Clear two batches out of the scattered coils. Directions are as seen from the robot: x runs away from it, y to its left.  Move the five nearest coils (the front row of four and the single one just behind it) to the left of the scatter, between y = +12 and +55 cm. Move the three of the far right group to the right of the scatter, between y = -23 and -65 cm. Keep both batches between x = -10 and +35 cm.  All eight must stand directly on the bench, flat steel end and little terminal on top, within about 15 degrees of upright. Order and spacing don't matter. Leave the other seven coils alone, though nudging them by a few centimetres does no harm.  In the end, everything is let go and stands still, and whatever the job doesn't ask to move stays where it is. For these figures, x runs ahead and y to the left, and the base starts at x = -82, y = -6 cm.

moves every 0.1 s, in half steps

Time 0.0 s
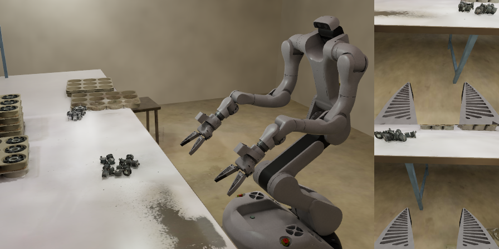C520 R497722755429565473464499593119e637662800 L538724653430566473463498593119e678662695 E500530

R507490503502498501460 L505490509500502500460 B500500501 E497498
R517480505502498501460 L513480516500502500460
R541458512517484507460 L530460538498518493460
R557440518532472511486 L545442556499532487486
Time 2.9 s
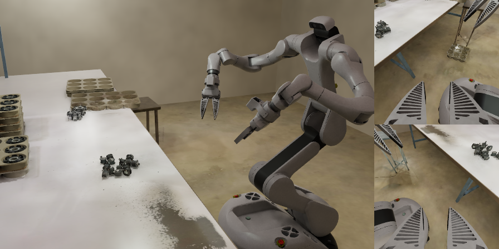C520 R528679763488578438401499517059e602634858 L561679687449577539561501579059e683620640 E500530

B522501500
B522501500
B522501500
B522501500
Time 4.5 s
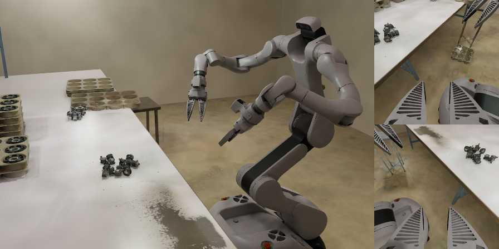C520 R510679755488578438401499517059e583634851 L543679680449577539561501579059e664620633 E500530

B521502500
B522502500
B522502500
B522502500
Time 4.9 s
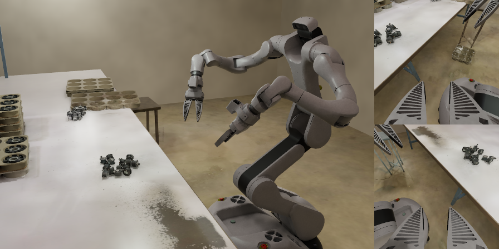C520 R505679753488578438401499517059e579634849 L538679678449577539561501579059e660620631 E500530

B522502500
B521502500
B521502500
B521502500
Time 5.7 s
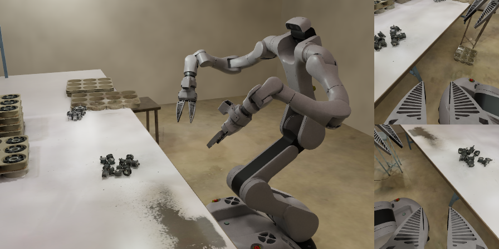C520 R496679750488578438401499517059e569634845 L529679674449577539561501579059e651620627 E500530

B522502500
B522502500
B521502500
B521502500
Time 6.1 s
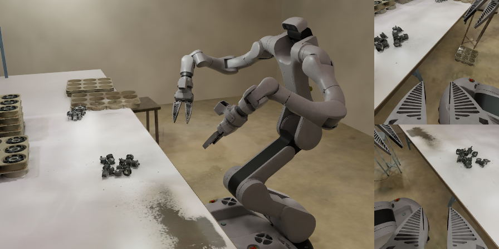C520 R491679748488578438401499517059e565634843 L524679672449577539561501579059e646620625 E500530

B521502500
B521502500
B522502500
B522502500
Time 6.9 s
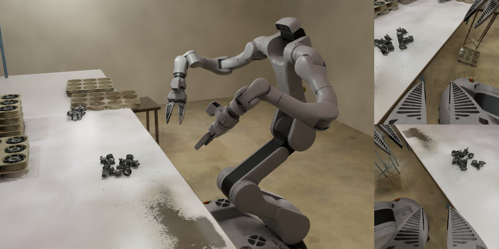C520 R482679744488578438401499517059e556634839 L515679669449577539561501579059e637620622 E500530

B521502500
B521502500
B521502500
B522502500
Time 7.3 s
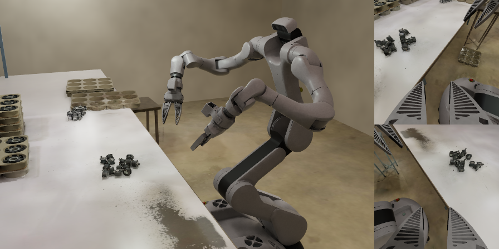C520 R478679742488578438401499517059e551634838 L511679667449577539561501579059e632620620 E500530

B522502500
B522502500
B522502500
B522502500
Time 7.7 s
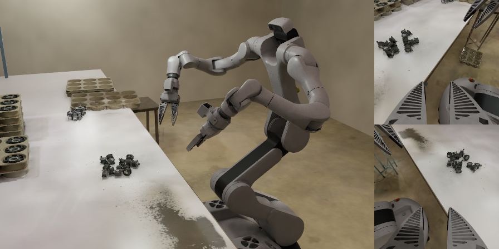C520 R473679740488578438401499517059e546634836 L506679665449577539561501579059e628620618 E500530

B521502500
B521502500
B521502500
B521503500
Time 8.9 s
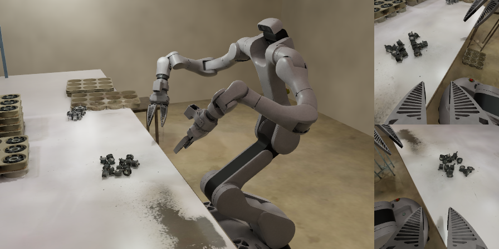C520 R459679735488578438401499517059e533634830 L492679659449577539561501579059e614620612 E500530

B521502500
B522502500
B522502500
B522502500
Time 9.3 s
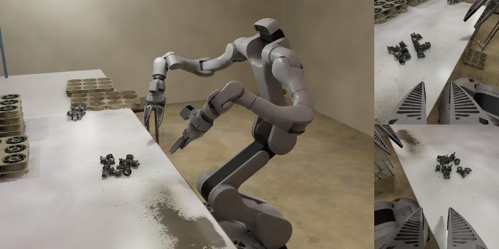C520 R455679733488578438401499517059e528634828 L488679657449577539561501579059e609620610 E500530

B522502500
B522502500
B521502500
B521502500
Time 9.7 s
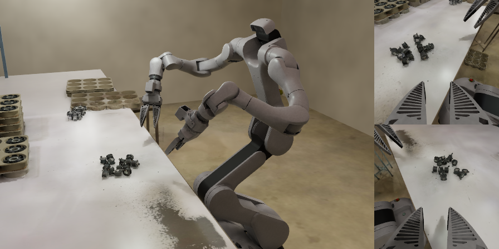C520 R450679731488578438401499517059e523634826 L483679655449577539561501579059e605620608 E500530

B521502500
B521502500
B522502500
B522502500
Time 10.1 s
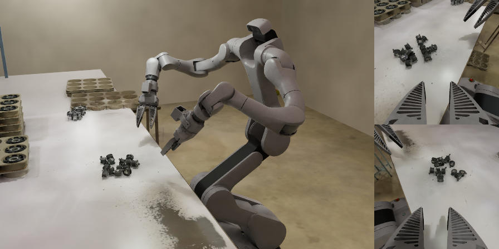C520 R445679729488578438401499517059e519634824 L479679654449577539561501579059e600620606 E500530

B522502500
B522502500
B522502500
B521502500
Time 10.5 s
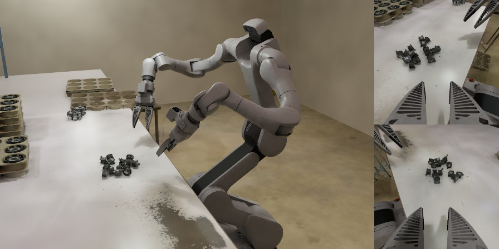C520 R441679727488578438401499517059e514634822 L474679652449577539561501579059e596620605 E500530

B521502500
B521502500
B521502500
B522502500
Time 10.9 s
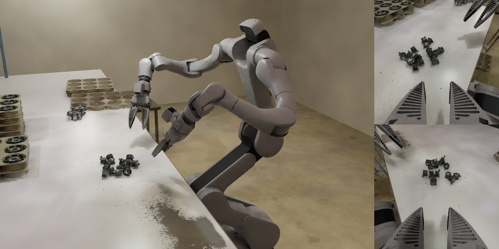C520 R436679725488578438401499517059e510634821 L469679650449577539561501579059e591620603 E500530

B522502500
B522502500
B522502500
B522502500
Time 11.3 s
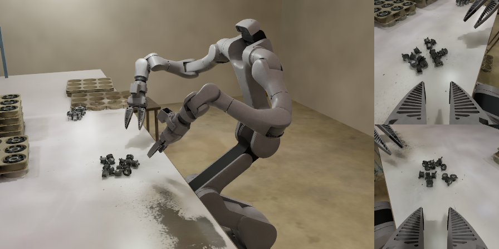C520 R432679723488578438401499517059e505634819 L465679648449577539561501579059e586620601 E500530

B521502500
B521502500
B521502500
B521503500
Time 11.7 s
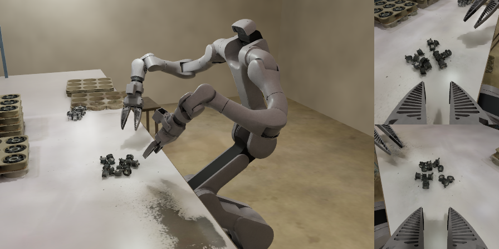C520 R427679721488578438401499517059e501634817 L460679646449577539561501579059e582620599 E500530

B522503500
B517502500
B512502500
B507502500
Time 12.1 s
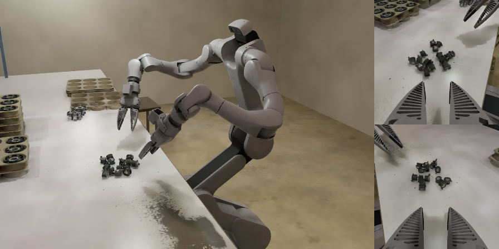C520 R423679720488578438401499517059e497634815 L456679644449577539561501579059e578620597 E500530

hold
hold
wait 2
L492502510499500497487
L482506519499500497487
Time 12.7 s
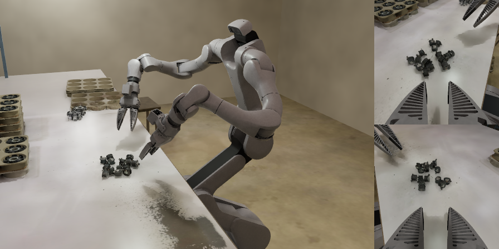C520 R423679720488578438401499517059e496634815 L456680646451578539562499579048e575620597 E500530

L469500520493498495494
L465500518488498491500
L464488516487498490500
L461482511486496492500
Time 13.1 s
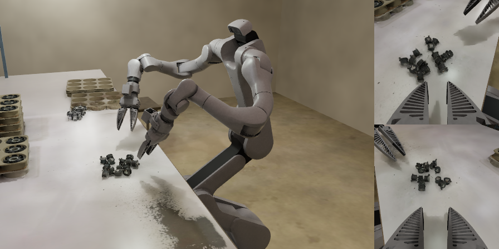C520 R423679720488578438401499517059e496634815 L453683653457583535562498579045e561615596 E500530

L462480498482494491500e415374475
L457478494482494491500e406376489
L446470496481488488500e390378506
L433460502482482491500
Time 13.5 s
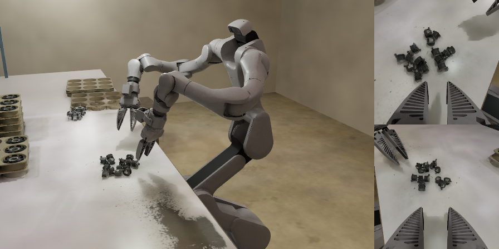C520 R423679720488578438401499517059e496634815 L449686656467591524557499582045e542595596 E500530

L431464518484476487500
L438476527484472481500e369418577
L438484538483466476500e361406609
L425480544481460477500e365398642
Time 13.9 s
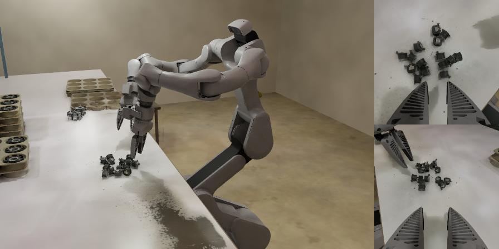C520 R423679719488578438401499517059e496634815 L443686662481598509539499592045e519581611 E500530

L406484558490452487500
L398494574499444497500
L435518556502462501500
L465528534500484500500e475492559
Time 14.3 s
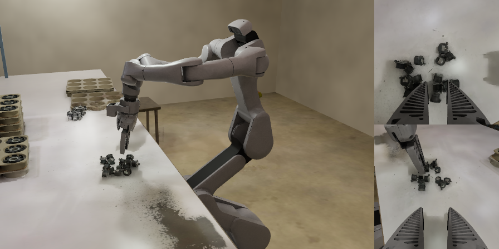C520 R423679719488578438401499517059e496634815 L428688672485599501511500599045e504574632 E500530

L489522513e488488532
L486496509
L493494506
L497498503
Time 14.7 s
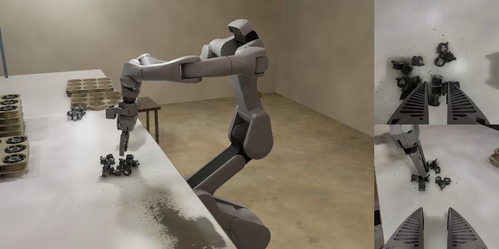C520 R423679719488578438401499517059e496634815 L427689673485599501509500600045e503574635 E500530

L497498503
L497498503
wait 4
L497512501
L493526502
L490540498
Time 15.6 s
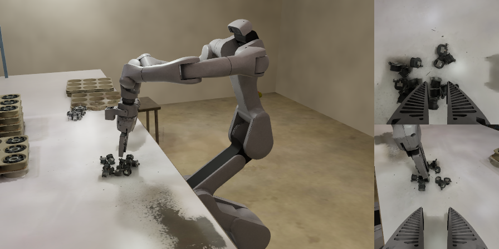C520 R423679719488578438401499517059e496634815 L425692674484599502509499600045e502575637 E500530

L491548501500500500500e491510524
L496546499e491506522
L488530497
L491524496
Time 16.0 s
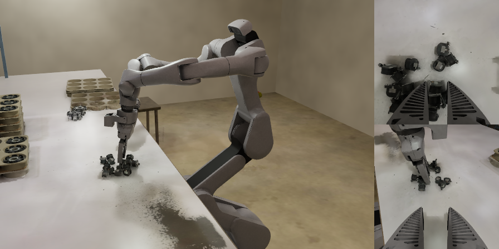C520 R423679719488578438401499517059e496634815 L424699674484599503509499600045e500577641 E500530

L497526497
L500520496
L500516496
L500510496497500501473
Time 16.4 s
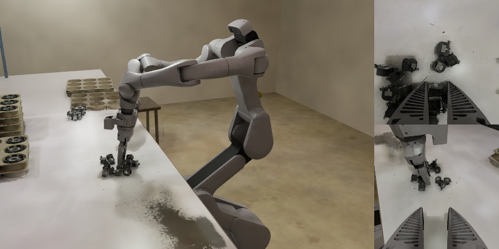C520 R423679719488578438401499517059e496634815 L424702674484599502509499600039e500579642 E500530

L500506496497500501473
L500504494498500499487
L500504494500500500488
L503504497500502500488
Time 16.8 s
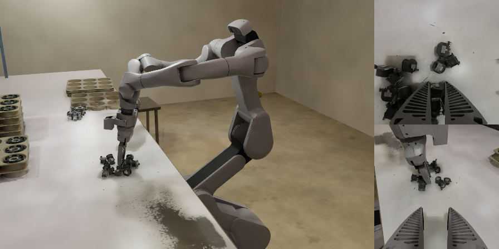C520 R423679719488578438401499517059e496634815 L423702674484599502508499600031e500579642 E500530

L504496495
L502488494
L502466494
L501446498
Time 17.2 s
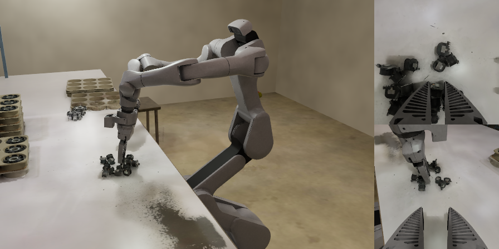C520 R423679719488578438401499517059e496634815 L424698674484599502509499600031e501576641 E500530

L499436497e504456500
L498436495e505452504
L494458493
L495482496
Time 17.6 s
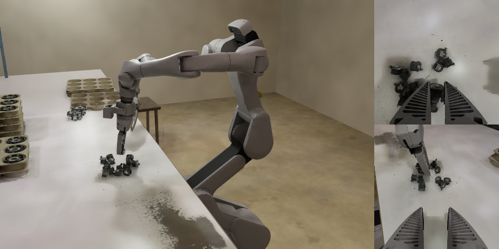C520 R423679719488578438401499517059e496634815 L423689674483599502509499600031e501570641 E500530

L501498496
hold
hold
hold
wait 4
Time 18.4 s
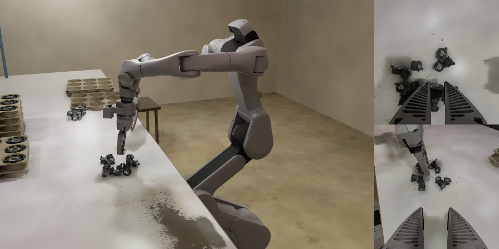C520 R423679719488578438401499517059e496634814 L424689674484599502509499600031e502569640 E500530

R498502489503502499486 L501498486
R496504477504502500486 L503496471
R487498463513502501493 L502492441503502510490
R483498455521502502500 L502490419503502519490
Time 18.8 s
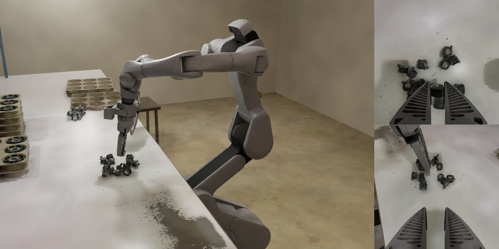C520 R425684715491583445402501518044e491633810 L425688667480598503511499599031e506569632 E500530

R474482458524504505500 L500488412508502529490
R470474461521504506500e419458443 L499488414512504535490
R473472466517504505500e424440458 L504490413513506537490
R475472471516504504500 L507492410513506539490
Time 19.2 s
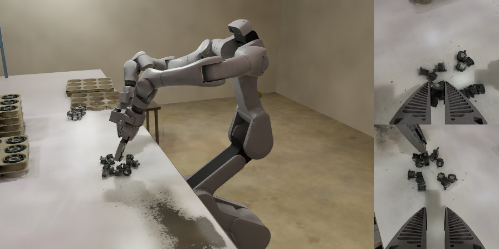C520 R424685708491590458402499518044e477625801 L424686650458590511517497598031e525571606 E500530

R470472478517502507500 L507494404513506544490
R460468482520500510500e432390469 L508496396513504548490
R453460471523492513500 L514502387515504551490e660566436
R461460457525484514500 L516504382516506553490
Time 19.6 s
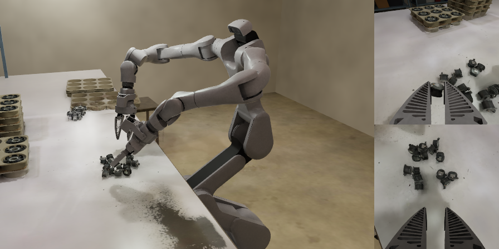C520 R422686705490596474401494514044e464606792 L424683631430568521525496597031e552580591 E500530

R469464441532472512500 L522518382513504550490
R470470435538462513500 L521524386512502547490
R473470425539456509500 L516524399509502544490
R478472425541456505500e493396330 L517532408506504541490
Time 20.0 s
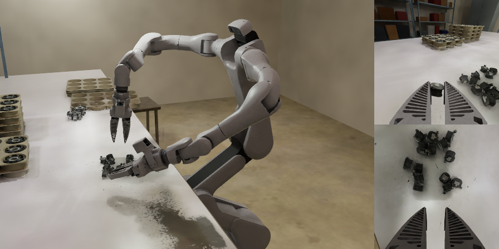C520 R419686698491600500401491487044e457590767 L426686609412539527528498596031e562593590 E500530

R477476416535448503500e514422338 L514548432504504529490
R475478404527440502500 L512562447504502519490
R484498404519436496500 L505558476501502509490
R487516407511434494500 L503554497
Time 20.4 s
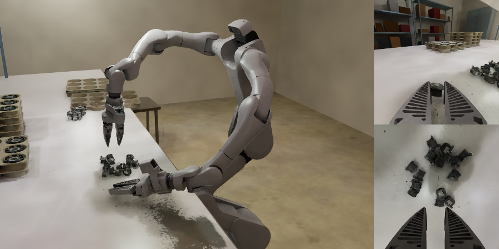C520 R413684682488598513414497449044e461583742 L428696598408529528529500596031e554608594 E500530

R495530436504456495500 L502534507
R503536465501478496500e519524462 L502520507
R502522488503492499500e511508478 L500506506501502503528
R503504486 L499500504501502503528
